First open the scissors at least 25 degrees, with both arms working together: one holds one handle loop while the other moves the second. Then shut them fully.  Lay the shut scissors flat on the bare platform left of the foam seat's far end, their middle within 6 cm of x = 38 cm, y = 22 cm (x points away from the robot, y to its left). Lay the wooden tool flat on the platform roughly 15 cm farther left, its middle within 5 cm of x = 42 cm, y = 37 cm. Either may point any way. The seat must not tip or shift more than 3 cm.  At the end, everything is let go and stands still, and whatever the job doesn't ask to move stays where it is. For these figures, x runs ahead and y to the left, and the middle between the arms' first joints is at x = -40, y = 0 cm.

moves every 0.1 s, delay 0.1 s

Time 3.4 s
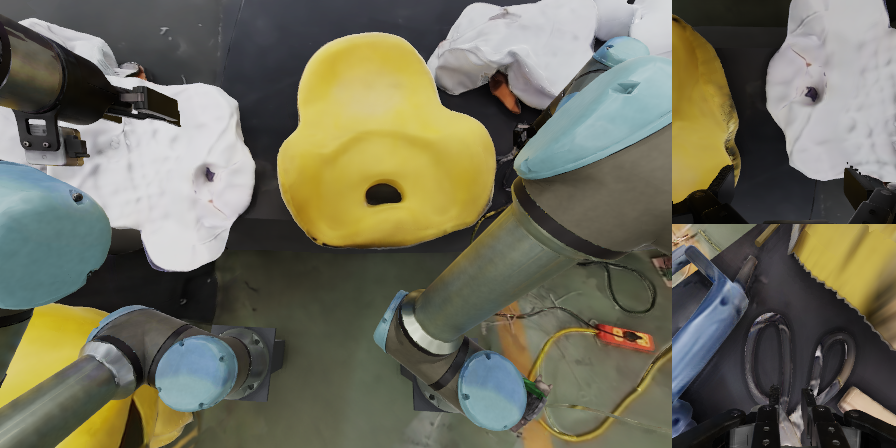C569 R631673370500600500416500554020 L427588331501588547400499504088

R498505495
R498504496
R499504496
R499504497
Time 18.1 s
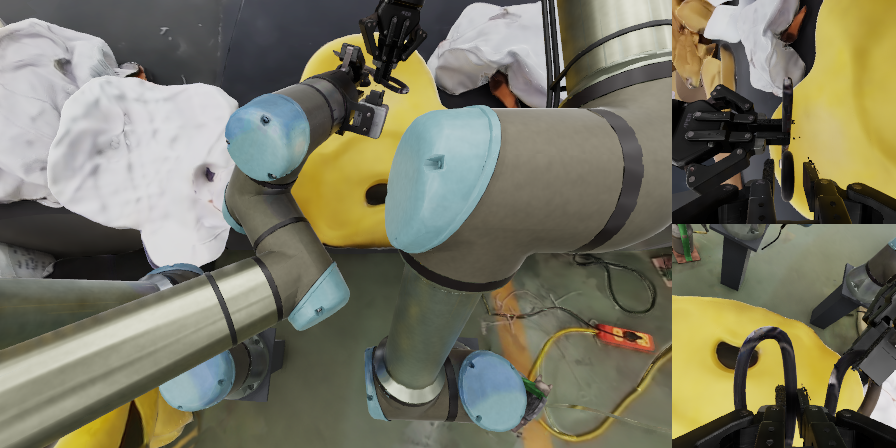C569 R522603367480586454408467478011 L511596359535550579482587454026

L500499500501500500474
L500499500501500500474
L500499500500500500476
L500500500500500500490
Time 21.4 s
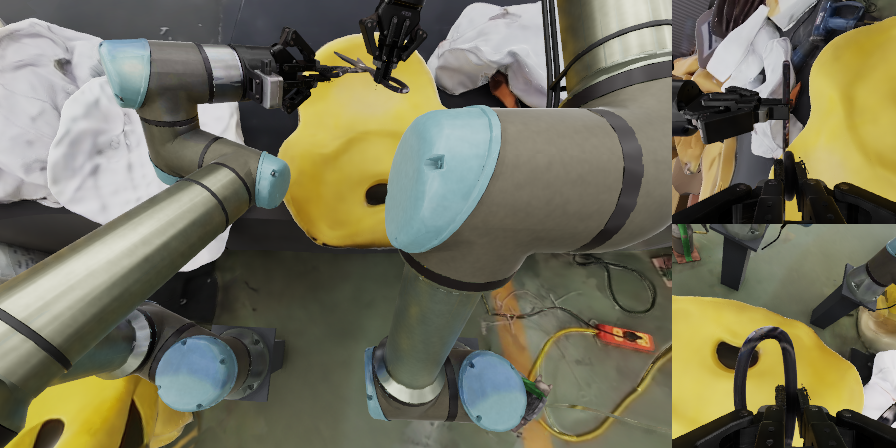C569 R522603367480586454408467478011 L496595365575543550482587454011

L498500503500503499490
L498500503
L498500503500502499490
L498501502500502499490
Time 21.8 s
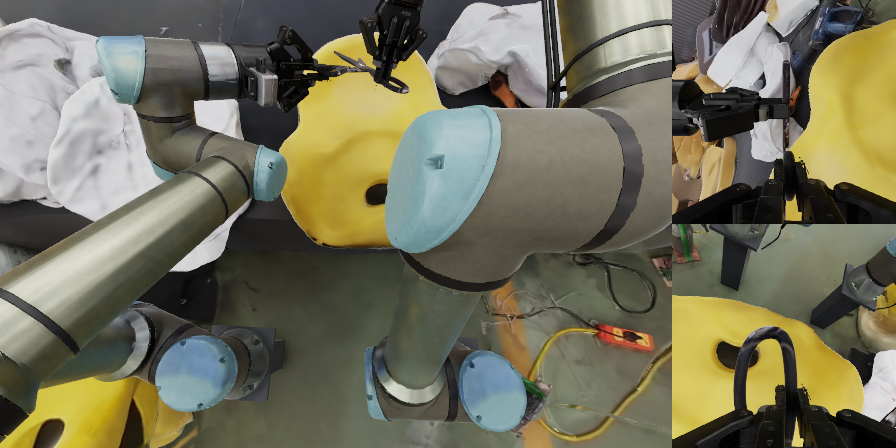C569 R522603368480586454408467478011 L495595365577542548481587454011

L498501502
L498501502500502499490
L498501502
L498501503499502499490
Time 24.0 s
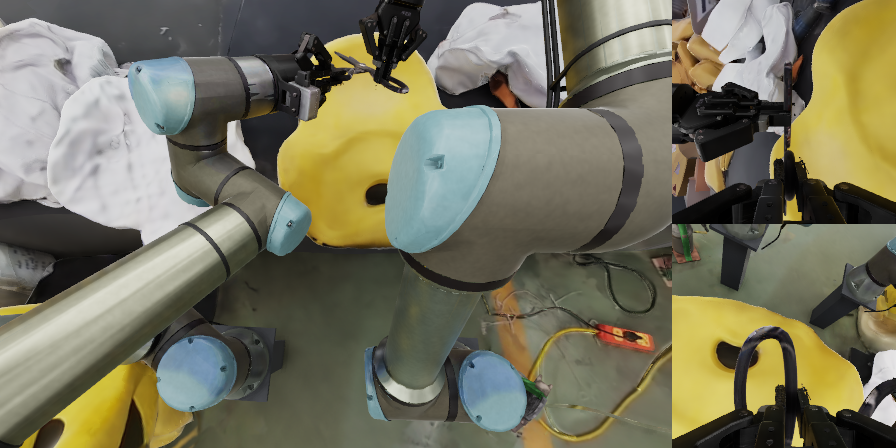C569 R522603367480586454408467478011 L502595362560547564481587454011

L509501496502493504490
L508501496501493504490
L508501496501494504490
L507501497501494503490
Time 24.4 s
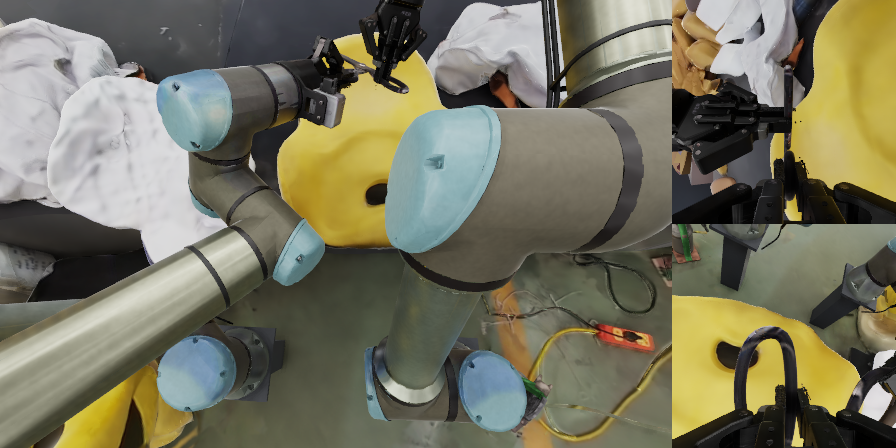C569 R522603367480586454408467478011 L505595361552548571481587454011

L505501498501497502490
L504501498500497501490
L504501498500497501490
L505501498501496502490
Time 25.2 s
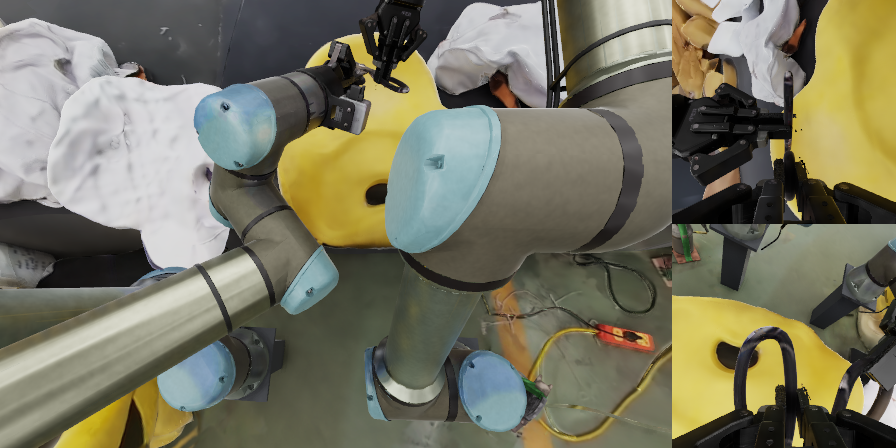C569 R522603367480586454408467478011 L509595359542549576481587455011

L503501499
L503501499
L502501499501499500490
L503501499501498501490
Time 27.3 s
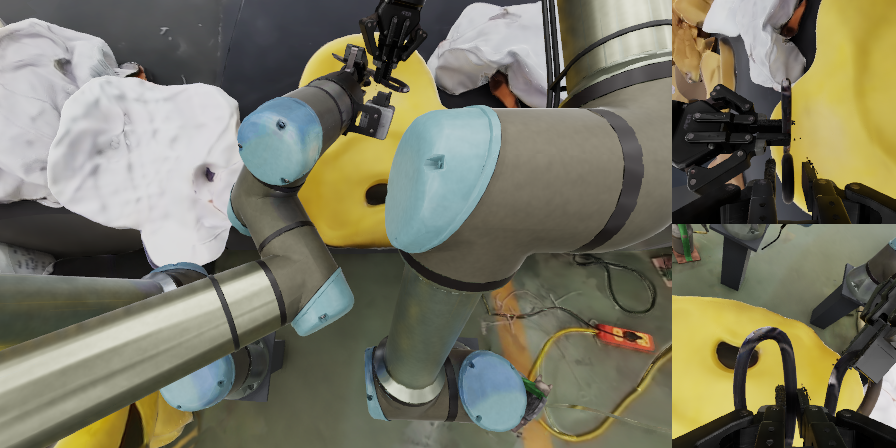C569 R522603367480586454408467478011 L512596359532550581481587454031

L500500500500500500508
hold
hold
hold
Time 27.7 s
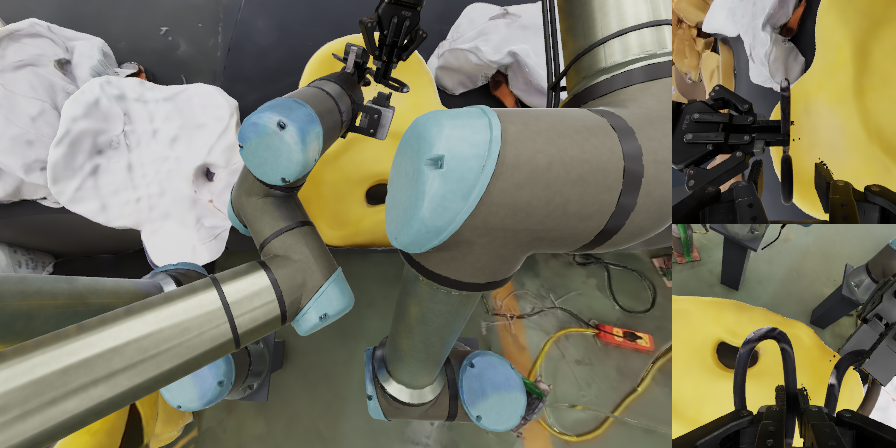C569 R522603367480586454408467478011 L512596359532550581481587454045

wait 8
L499500501
L494499502500501503500
L488499504500502507500
L480498506501504512500
L473498507501505515500
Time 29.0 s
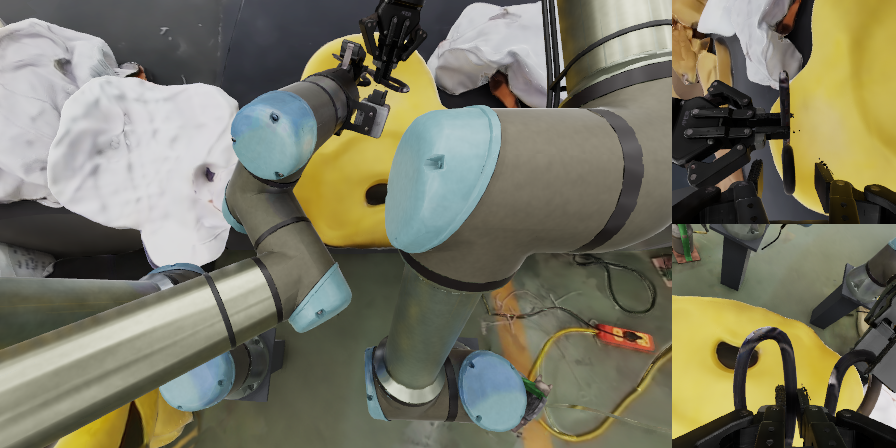C569 R522603367480586454408467478011 L509595360531551580476586455045

L466497507500506518500
L461496506499507520500
L455496505498508522500
L450496503498510524500
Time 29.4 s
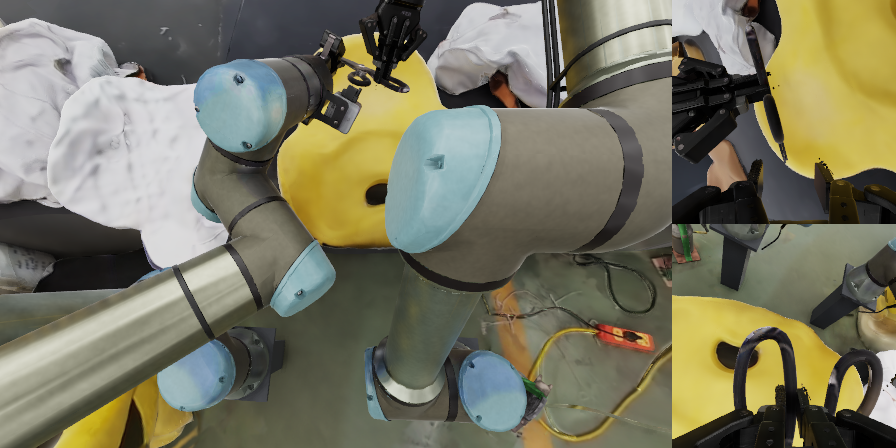C569 R522603367480586454408467478011 L497594362525558578453577457045

L446496499497511525500
L443495495496512525500
L441495491495513524500
L440495487494514523500
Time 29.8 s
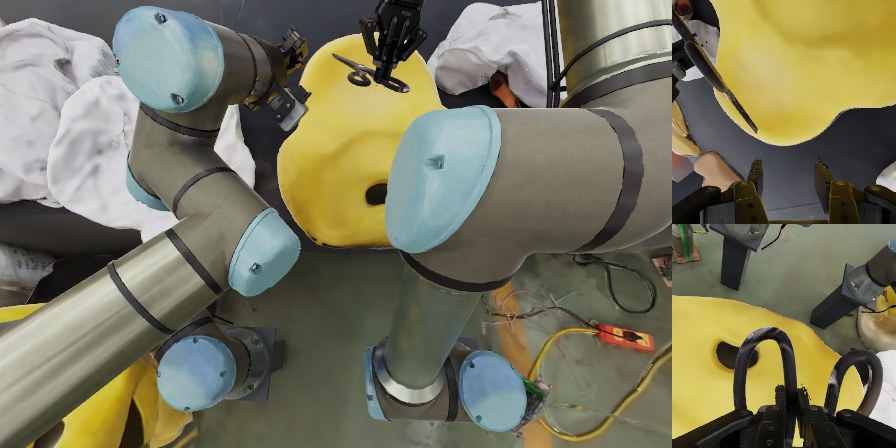C569 R522603367480586454408467478011 L477593361515567572426557463045

L441495482493514523500
L442495477492514521500
L445495473492515520500
L447495470492515517500
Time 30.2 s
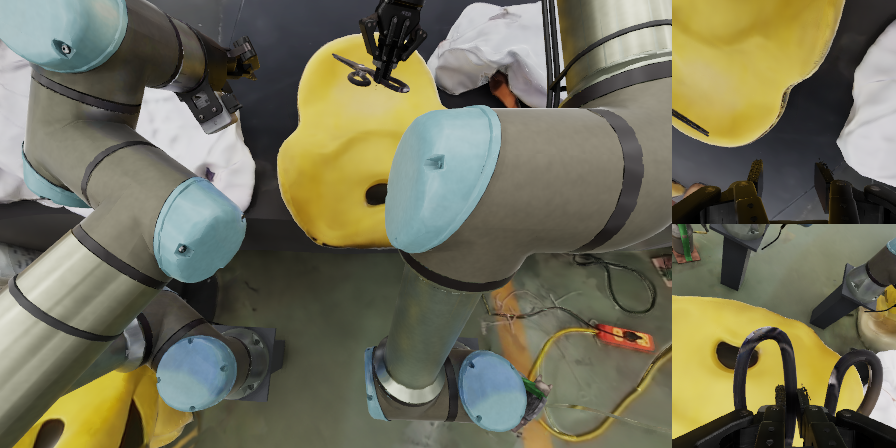C569 R522603367480586454408467478011 L455591355507577564408530474045

L452495469492515516500
L457495468492514513500
L463496468492513512500
L468497469493512509500
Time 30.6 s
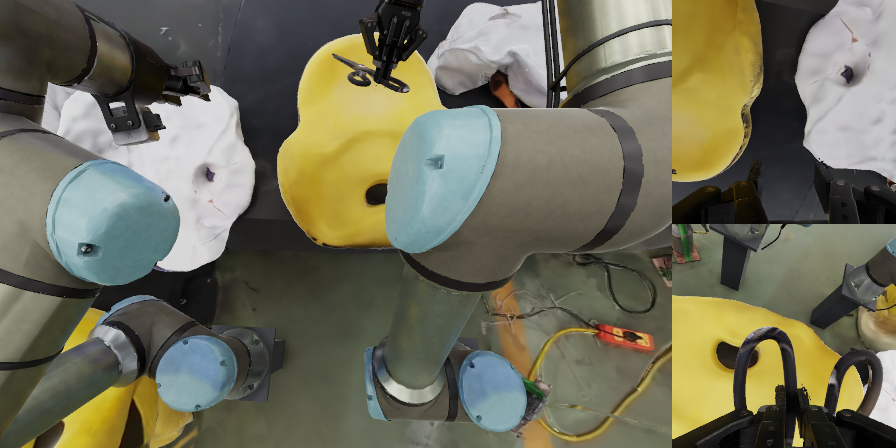C569 R522603367480586454408467478011 L438589343503584555401510490045

L473497472494510508500
L479497477496508506500
L486498482497506504500
L492499489498504502500
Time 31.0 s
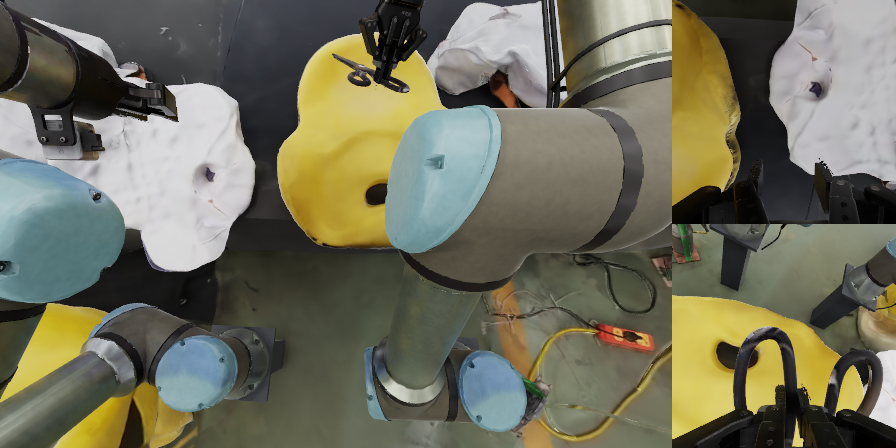C569 R522603367480586454408467478011 L429588333501588548400500501045

L497500495
hold
hold
hold
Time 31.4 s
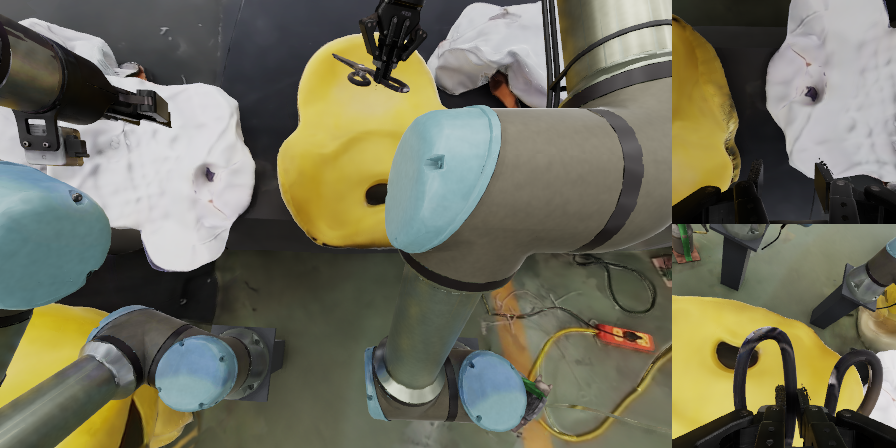C569 R522603367480586454408467478011 L427588331501588547400499504045

hold
R498502502501501499490
R492508509503502496490
R484517519506503492490
R475525529509504488490
R465532536512506486490
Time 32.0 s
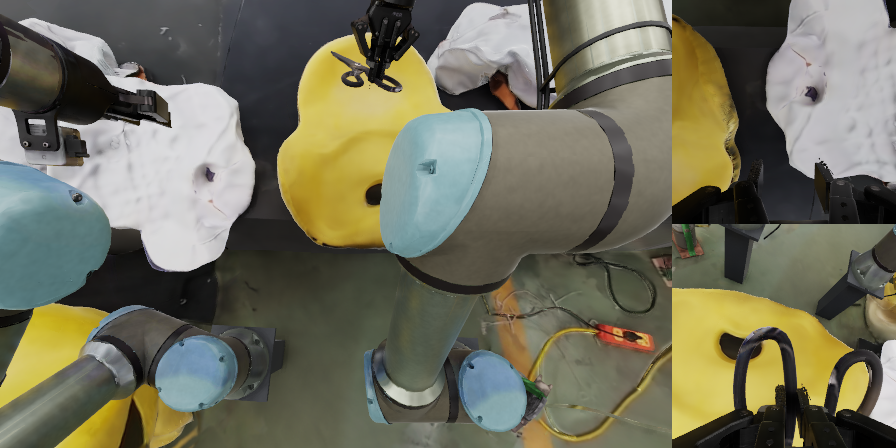C569 R518607372484590459406474479011 L427588331501588547400499504045

R455535542516509485490
R446536544519511485490
R438535545522513486490
R430531542523514489490
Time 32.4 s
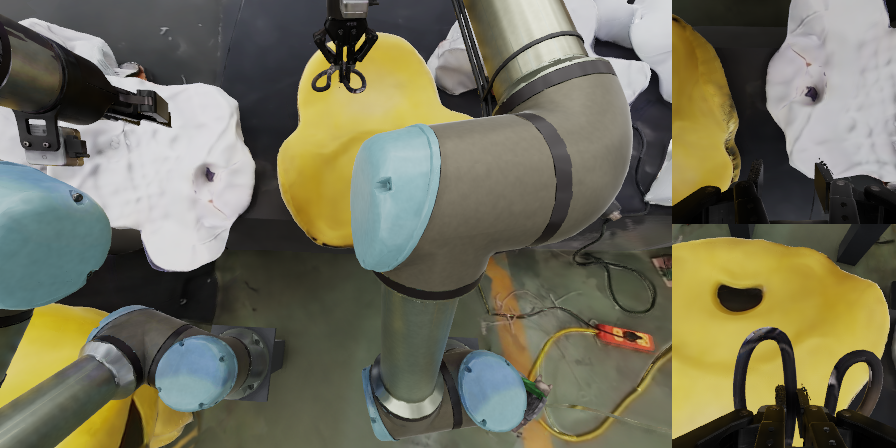C569 R502619387498598480401495487011 L427588331501588547400499504045

R425526538524515493490
R424522531524516496490
R426517524523515499490
R432513517521514501490
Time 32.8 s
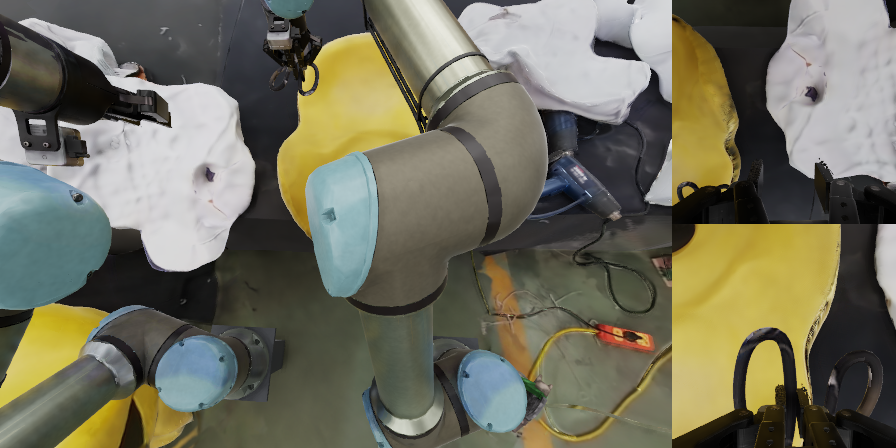C569 R475628400506599509400505507011 L427588331501588547400499504045

R441509511517511503490
R455507506513509503490
R472504503508506503490
R488502501503503501490
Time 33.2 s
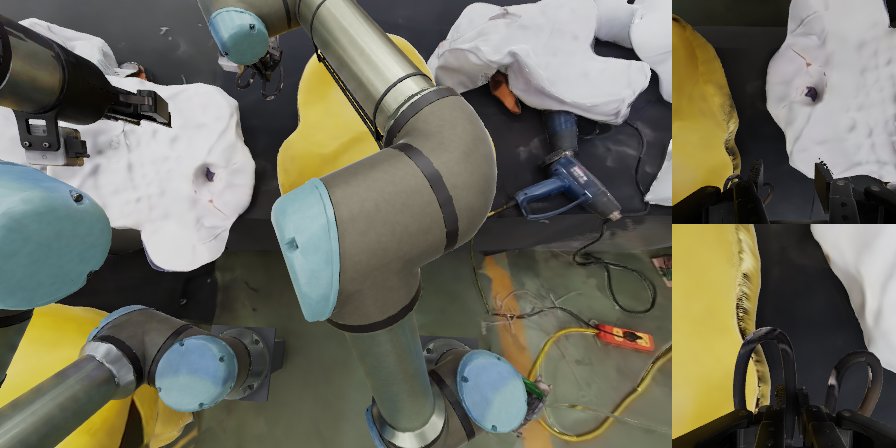C569 R454631404505596529402499521011 L427588331501588547400499504045

R498501501
hold
hold
hold
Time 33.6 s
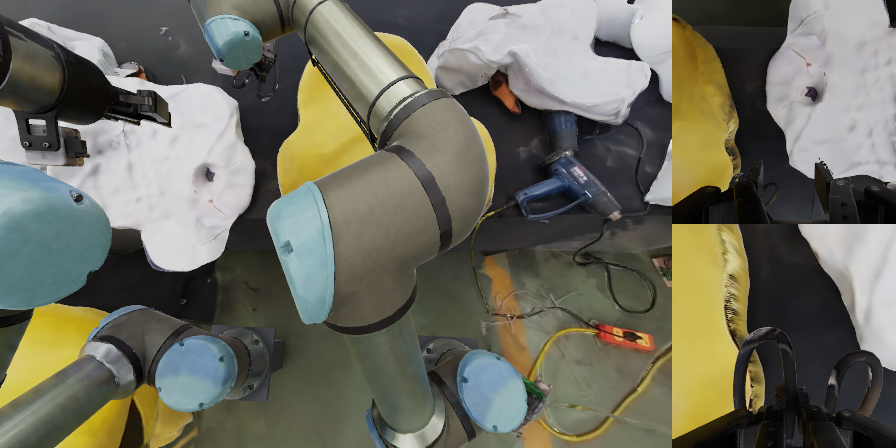C569 R453631404505595530403498522011 L427588331501588547400499504045

R499514504498502501490
R495547512492507504490
R492588519484515507490
R493614521479520508490
R496612515479520507490
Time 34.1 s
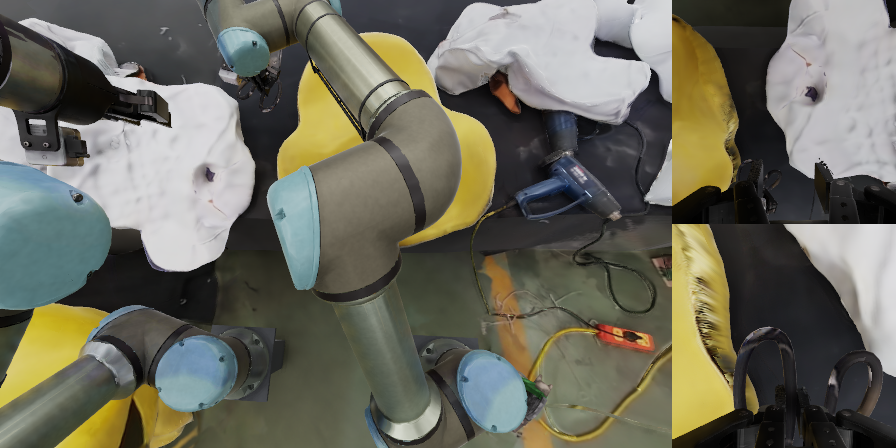C569 R450651408503598518406497533011 L427588331501588547400499504045

R499582508485515505490
R500539503493507502490
R500510501
hold
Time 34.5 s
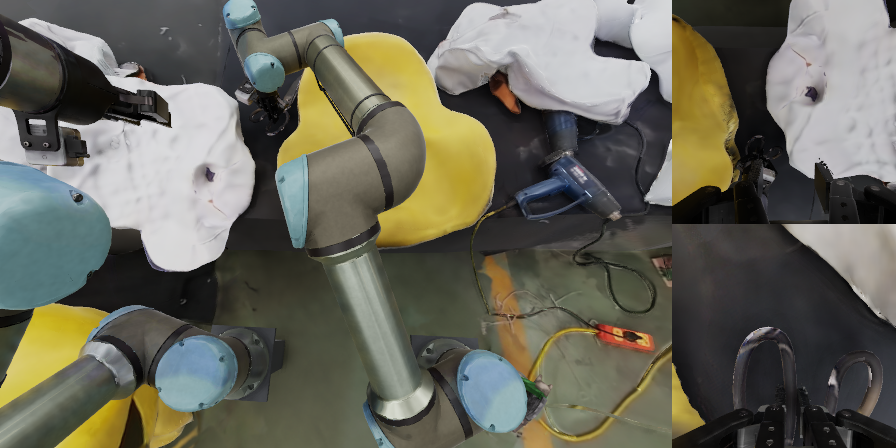C569 R450677411499600501413499548011 L427588331501588547400499504045

hold
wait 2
R500506500
R500512500
R499511500
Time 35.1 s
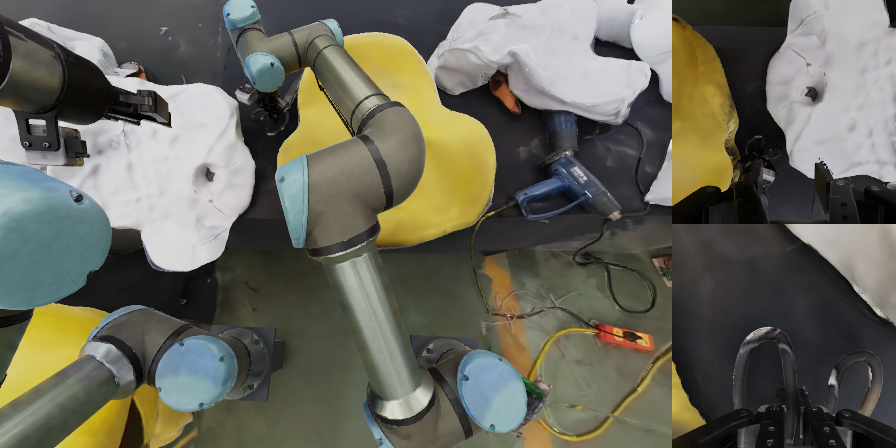C569 R450678411499600501412499548011 L427588331501588547400499504045

R500512500
R499512501
R500511501
R500510500
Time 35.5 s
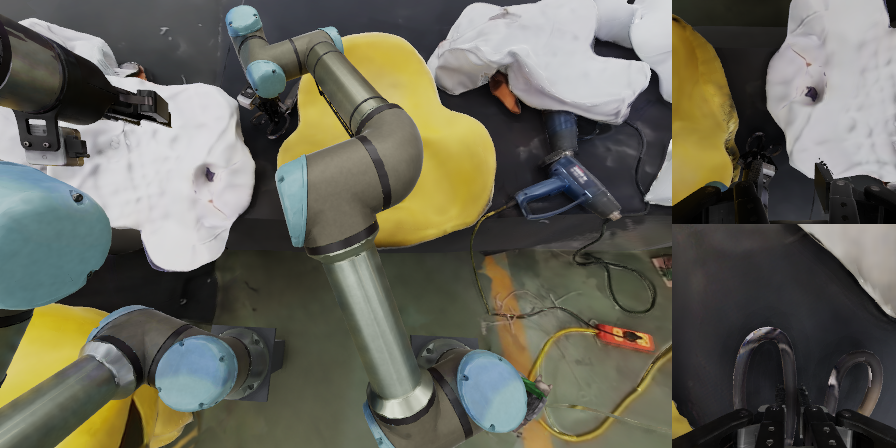C569 R449682411499600501412499548011 L427588331501588547400499504045

R500509500
R500510500
R500508500
R500505500499500500514
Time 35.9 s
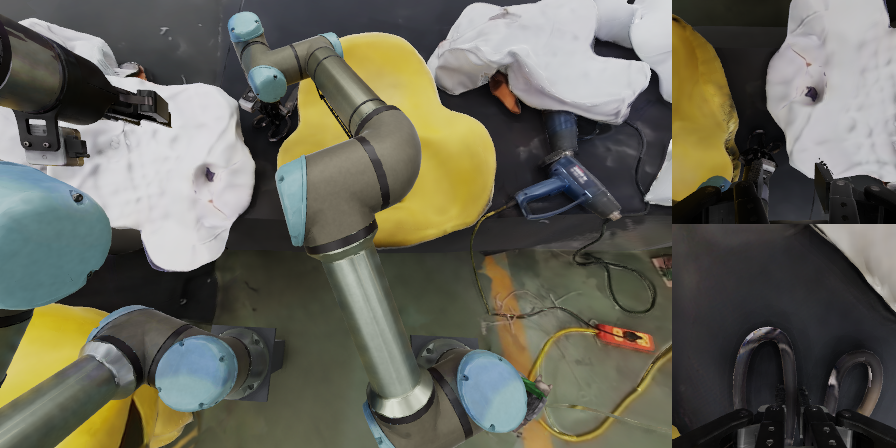C569 R449685412499600501412499548011 L427588331501588547400499504045

R500503500499500500509
R500501499500500500509
hold
hold
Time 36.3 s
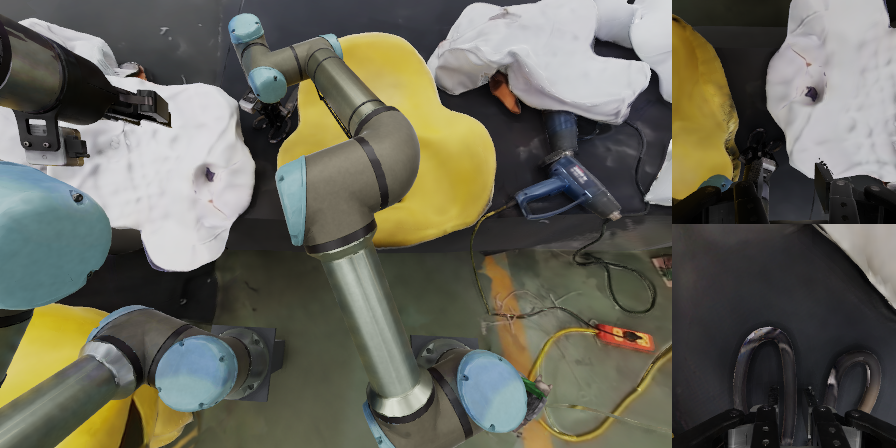C569 R449686411499600501412499548021 L427588331501588547400499504045

R500498501
hold
hold
hold
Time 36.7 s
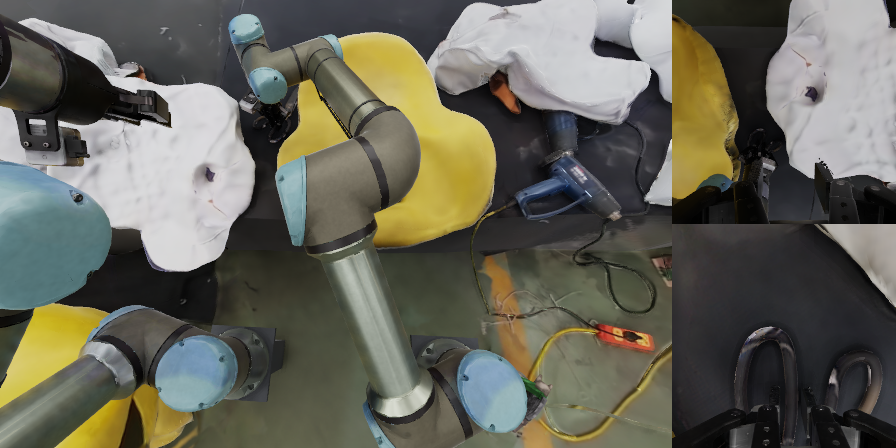C569 R449686412499600501412499548020 L427588331501588547400499504045

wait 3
R500494500
R500488500
R500489500
R500488500
R500487500
R500488500
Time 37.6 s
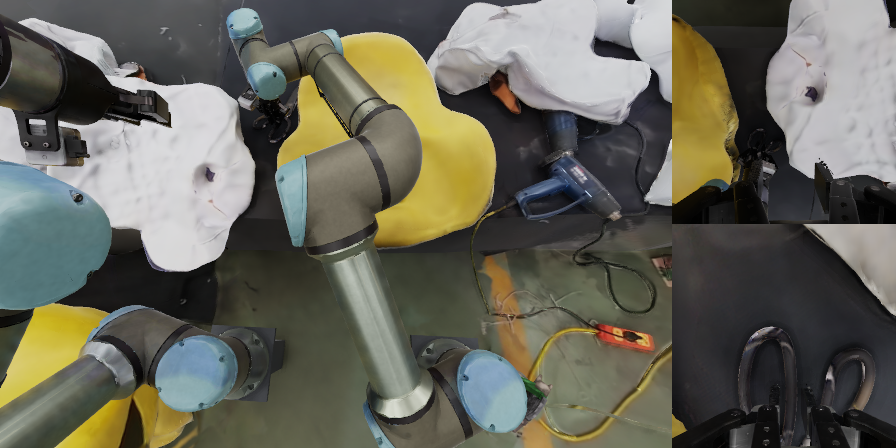C569 R450682411499600501412499548020 L427588331501588547400499504045

R500489501500500500534
R500489500500500500534
R500491500500500500534
R500495500500500500522
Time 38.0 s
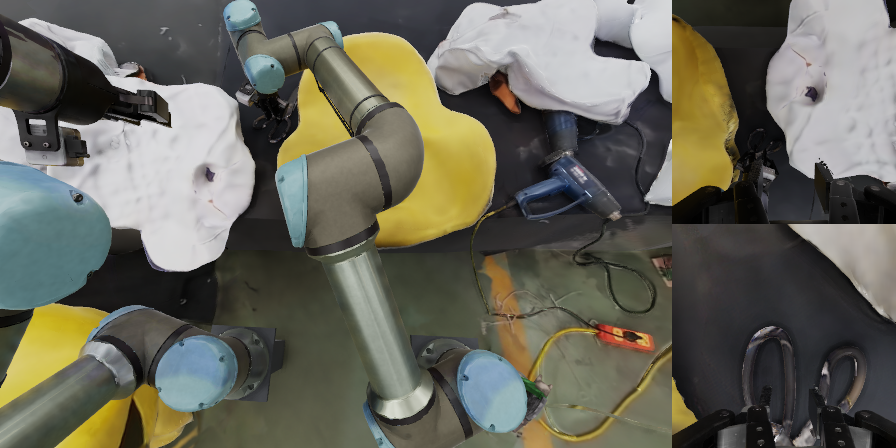C569 R450678411499600501412499548039 L427588331501588547400499504045

R500499501500500500509
hold
hold
hold
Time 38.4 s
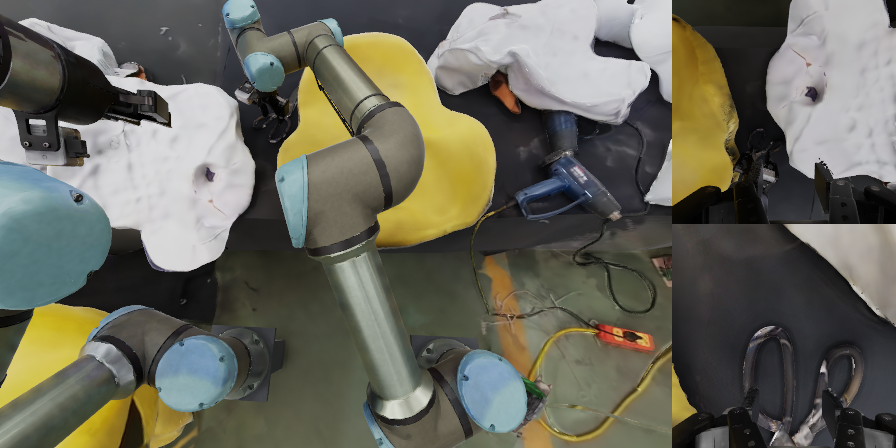C569 R449677411499600501412499548054 L427588331501588547400499504045

hold
R502487498501497500500
R507450493506489498500
R514405485513479496500
R520377476517473494500
R522384470516474493500
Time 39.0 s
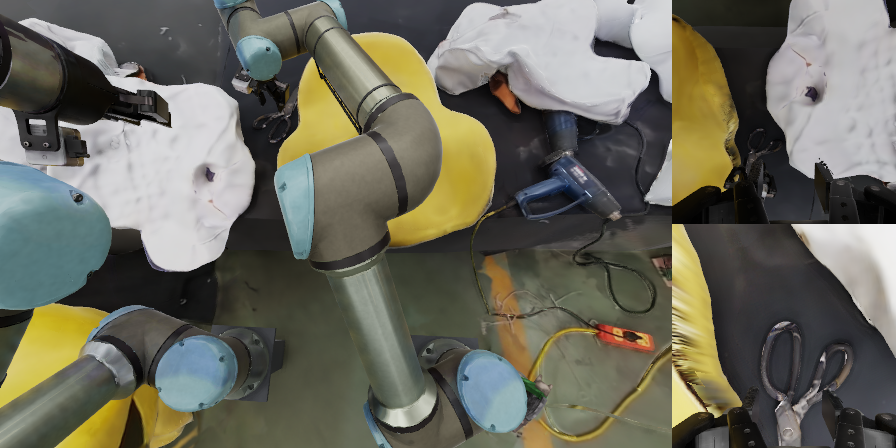C569 R453656408501599511406498533054 L427588331501588547400499504045

R518418475511482494500
R508461486506491497500
R501490496
hold
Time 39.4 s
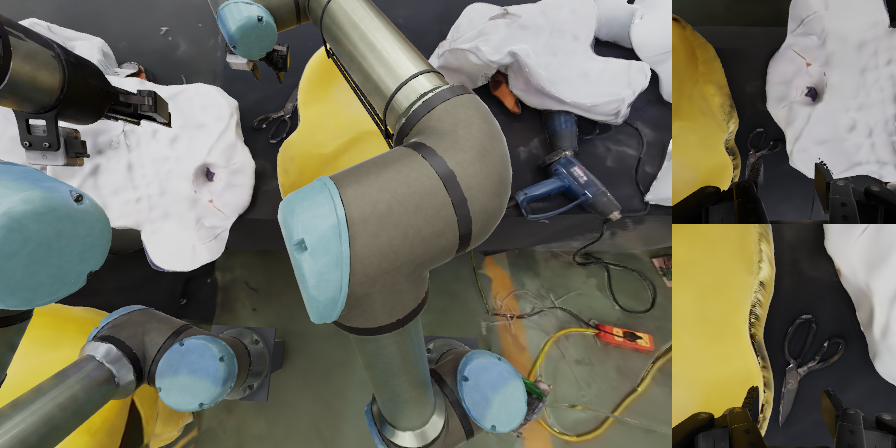C569 R458630401504597524401500513054 L427588331501588547400499504045

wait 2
R502499500
R510500503499499500500
R522501507498498500500
R535502513497496500500
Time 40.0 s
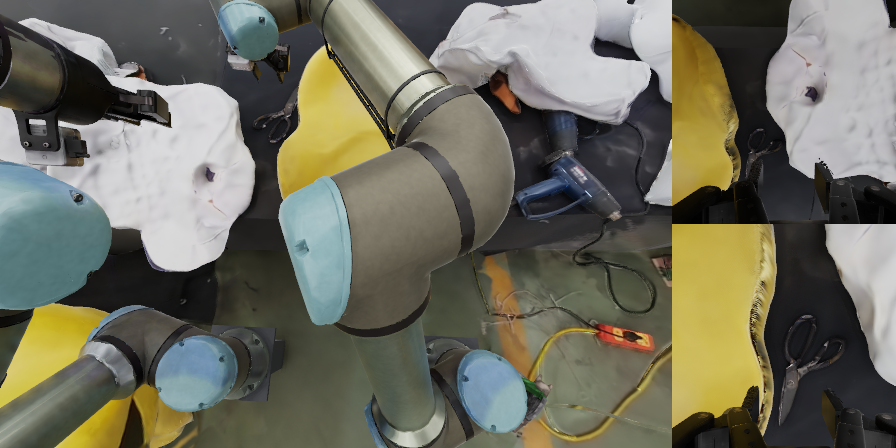C569 R460630402503597523401500512054 L427588331501588547400499504045

R546502515497495500500
R557503517496494501500
R567503517496493501500
R575503518496491502500
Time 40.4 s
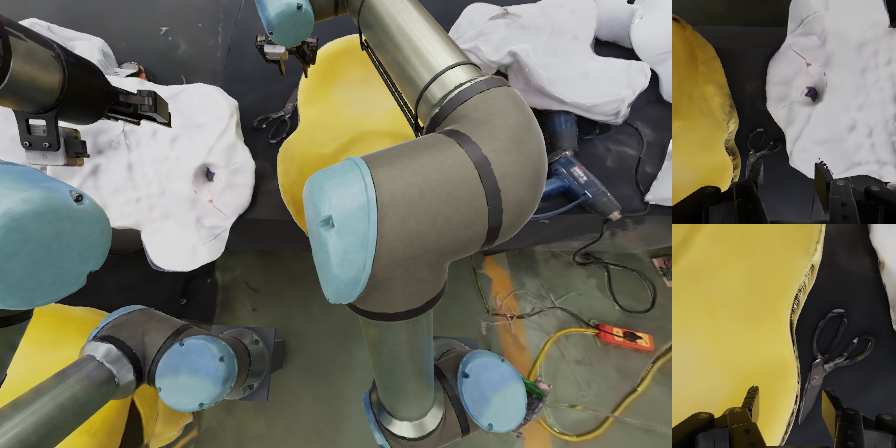C569 R477631407501598519400500505054 L427588331501588547400499504045

R581503516496490502500
R588503514496490503500
R593503510496489504500
R597503505497489505500
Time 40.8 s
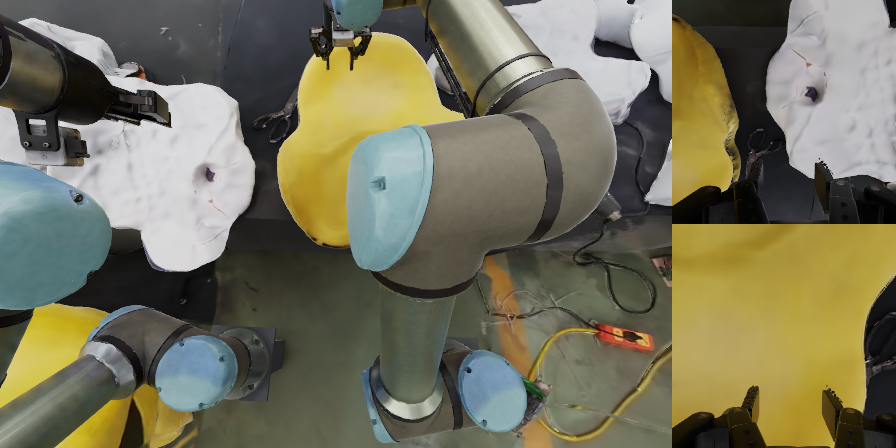C569 R506632413496599514400497493054 L427588331501588547400499504045

R598502500499488505500
R599502495500489505500
R599501491501488506500
R598501487502488507500
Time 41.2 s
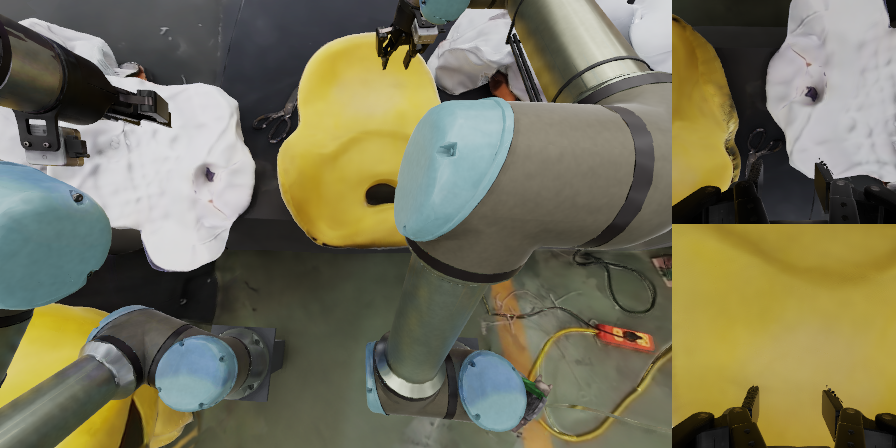C569 R542633413488599512403490478054 L427588331501588547400499504045

R596500482504488507500
R592500477506489506500
R588499473507490505500
R583499471507490504500
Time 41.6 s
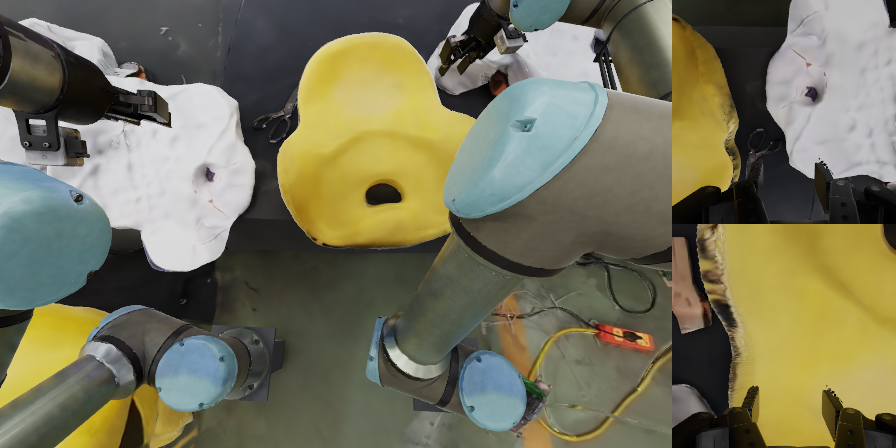C569 R576633406478596514408484464054 L427588331501588547400499504045

R578498470508491504500
R571499469508491504500
R564498468509492503500
R558498469509493502500
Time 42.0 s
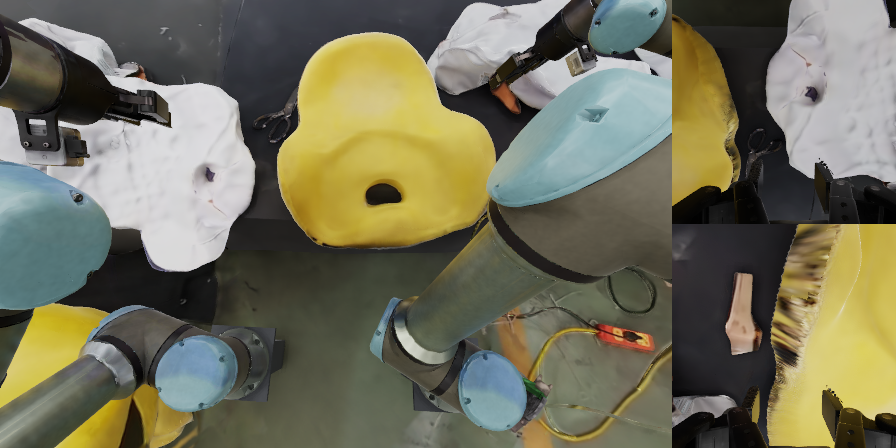C569 R604632395471593521414484452054 L427588331501588547400499504045

R551498470509495501500
R544498474508495501500
R536498477507496500500
R529499481505497500500
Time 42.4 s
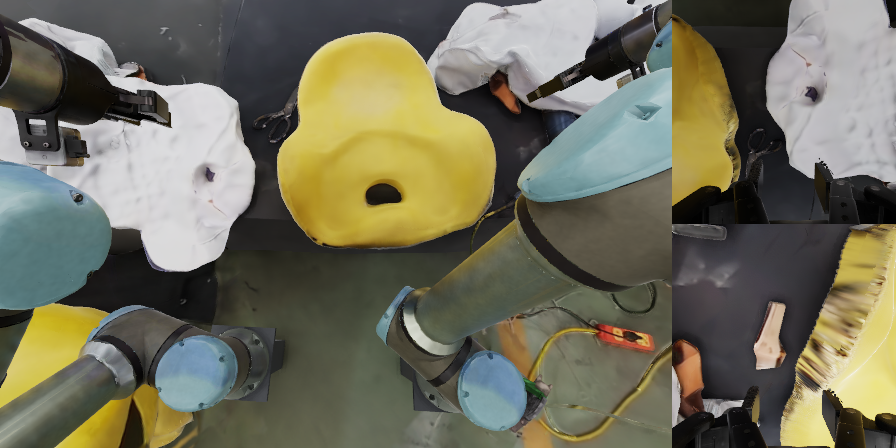C569 R621631385468590528418488444054 L427588331501588547400499504045

R521500485504498500500
R513500491
R505500495
R502500498
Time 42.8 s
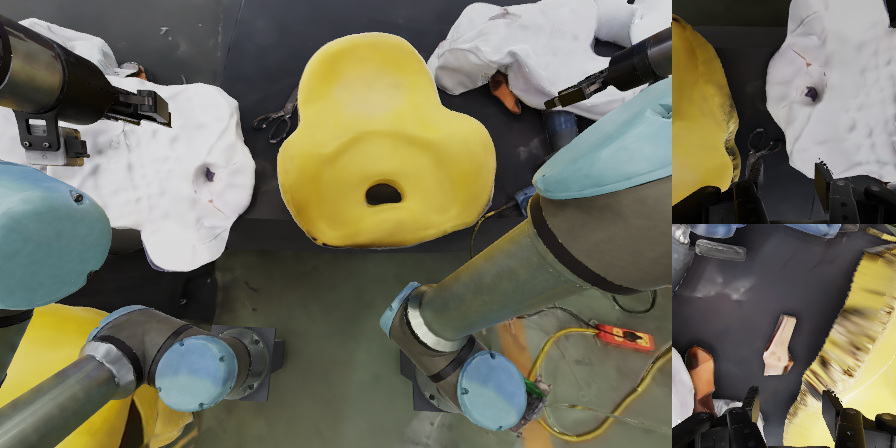C569 R628631381467589532420491441054 L427588331501588547400499504045

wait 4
R500511503
R497538510
R491574518
R482600520
